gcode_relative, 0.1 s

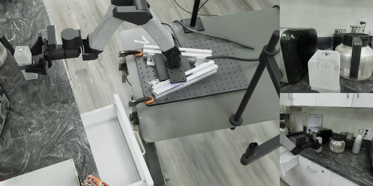R 579 -13 277, 100 -2 4, -2 -100 0, 74. Camera 321 874 1334, -11 -53 -84, -98 19 0

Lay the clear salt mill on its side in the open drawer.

G91 G1 X-0.4 Y-0.6 Z0.0 A0.0 B0.0 C0.0 S33.1
